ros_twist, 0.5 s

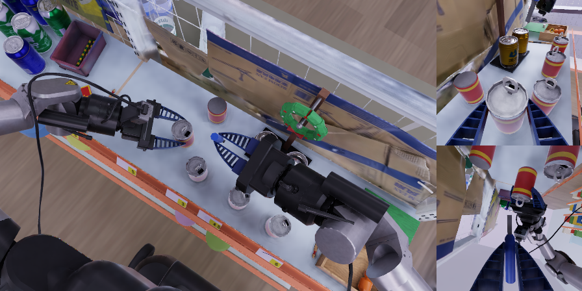R 374 103 226, 14 93 -34, -96 4 -29, 15. L 375 218 95, 39 -86 -34, -91 -41 0, 52. Camera 201 4 843, 25 15 -96, 52 -85 0

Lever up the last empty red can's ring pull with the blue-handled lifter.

right_twist: {linear: {x: -0.018, y: -0.060, z: -0.006}, angular: {x: -0.09, y: -0.19, z: 0.02}}
right_gripper: {position: 0.000}
left_twist: {linear: {x: 0.000, y: 0.000, z: 0.000}, angular: {x: 0.00, y: 0.00, z: 0.00}}
left_gripper: {position: 0.041}
